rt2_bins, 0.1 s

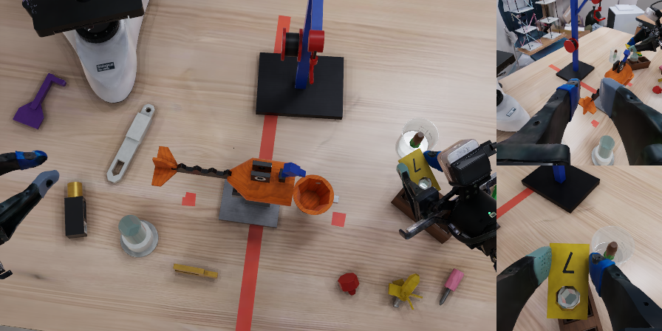R 353 -202 99, 67 54 -51, 62 -79 -2, 33. L 239 217 270, 64 -76 -10, -76 -64 0, 17. Camera 56 -18 910, 31 4 -95, 12 -99 0

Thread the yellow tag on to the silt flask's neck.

0 128 129 126 122 135 129 255 128 128 128 128 128 128 205
